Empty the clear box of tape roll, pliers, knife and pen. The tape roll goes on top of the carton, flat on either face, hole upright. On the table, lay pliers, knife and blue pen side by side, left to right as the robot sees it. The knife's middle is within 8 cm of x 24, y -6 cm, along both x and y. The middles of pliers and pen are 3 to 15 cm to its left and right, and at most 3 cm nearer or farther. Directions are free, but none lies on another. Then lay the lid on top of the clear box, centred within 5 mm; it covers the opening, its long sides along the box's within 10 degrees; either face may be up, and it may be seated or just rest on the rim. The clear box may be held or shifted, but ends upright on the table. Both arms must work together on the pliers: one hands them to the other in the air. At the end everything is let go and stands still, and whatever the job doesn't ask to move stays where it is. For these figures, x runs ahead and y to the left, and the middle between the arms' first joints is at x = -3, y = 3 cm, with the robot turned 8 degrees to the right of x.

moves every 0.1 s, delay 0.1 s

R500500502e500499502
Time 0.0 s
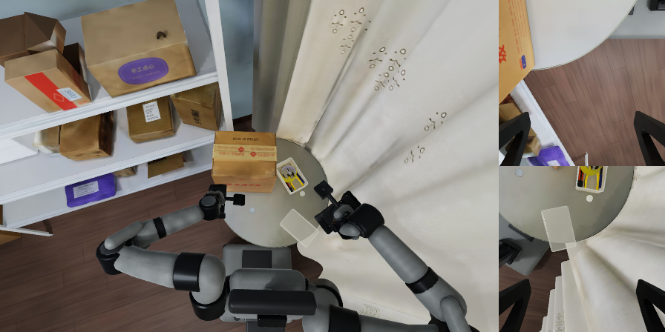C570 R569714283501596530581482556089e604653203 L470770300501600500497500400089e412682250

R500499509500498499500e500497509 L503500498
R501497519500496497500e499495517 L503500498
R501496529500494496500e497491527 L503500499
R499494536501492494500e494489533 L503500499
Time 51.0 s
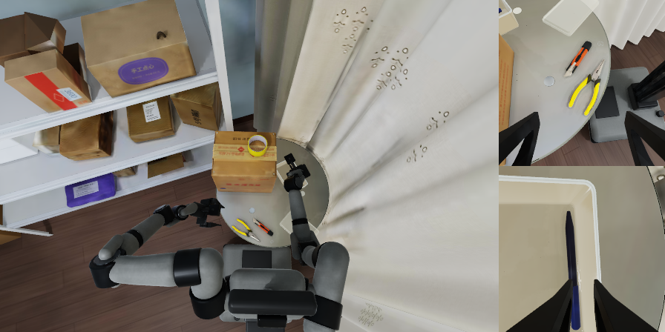C570 R564821353511588545587469538018e556758250 L472780290573567488485499401073e409683241

R499513499
R499508500
R499505499
R498501500
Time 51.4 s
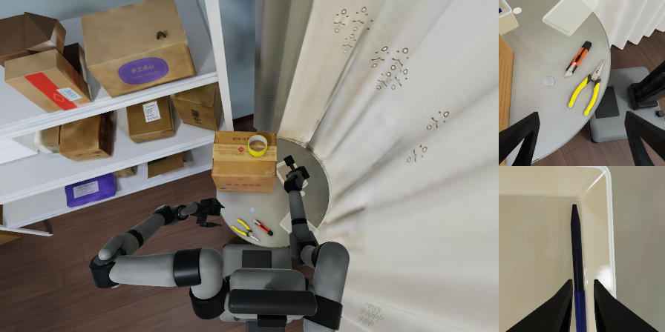C570 R564825353511589545587470538018e554758251 L472780290573567488485499401073e409683241

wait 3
R501504495
R503508490
R503511491
R503514494
R502511498
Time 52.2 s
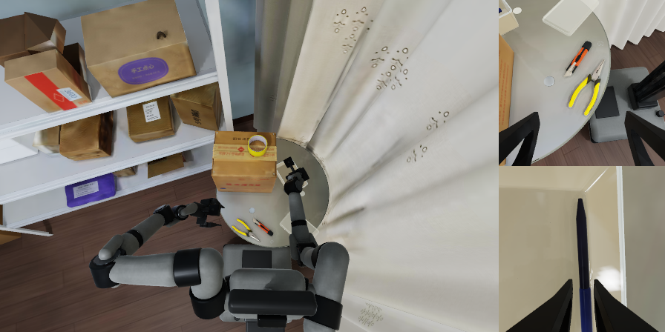C570 R564827351510589545587470538018e554759249 L472780290573567488485499401073e409683241

R502510499
R500505501
R501503500
R501502500501501500482
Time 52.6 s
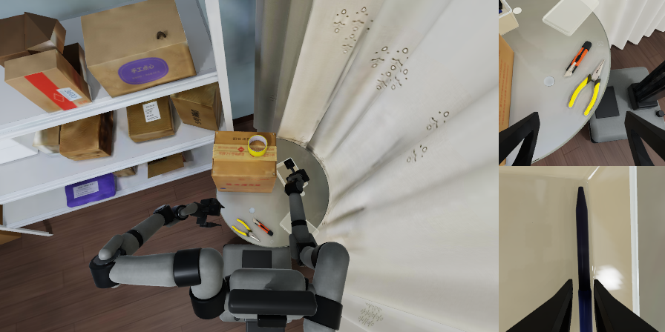C570 R565831351511589545587470538018e554759250 L472780290573567488485499401073e409683241

R501503500500501500482
R501503499500500500491
R500503498499500500491
R501503498499500500491
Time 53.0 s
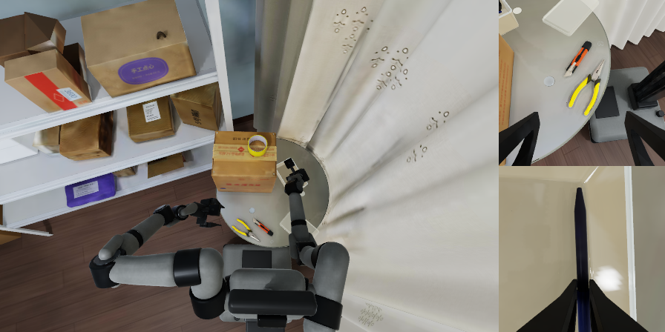C570 R565831352511588546587469538010e553759250 L472780290573567488485499401073e409683241

R501503498
R501503497
R501503497
R501502499
R501501499
R500501498
